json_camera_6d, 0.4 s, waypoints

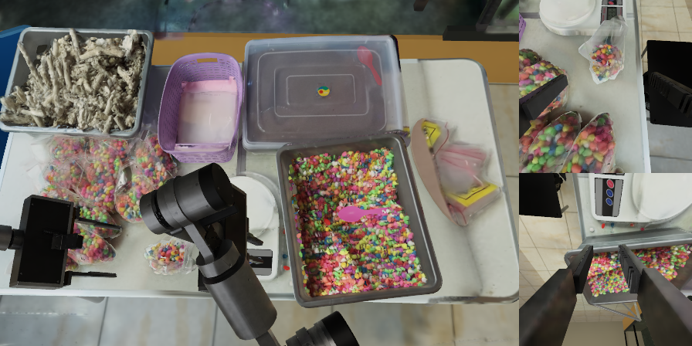R -3 141 779, 38 31 87, -1 -94 34, 26. L -301 159 882, 71 23 66, 3 93 -36, 91. Camera 964, -8 -36 -93
{"right": {"position": [-0.003, 0.141, 0.779], "rotation": [-0.926, 0.141, 0.351, -0.014, -0.940, 0.340], "gripper": 0.026}, "left": {"position": [-0.301, 0.159, 0.882], "rotation": [0.700, -0.275, -0.660, 0.028, 0.933, -0.359], "gripper": 0.091}}

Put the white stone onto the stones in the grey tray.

{"right": {"position": [0.049, 0.206, 0.889], "rotation": [-0.913, 0.255, 0.320, -0.133, -0.925, 0.357], "gripper": 0.026}, "left": {"position": [-0.301, 0.159, 0.882], "rotation": [0.699, -0.274, -0.660, 0.027, 0.933, -0.358], "gripper": 0.092}}
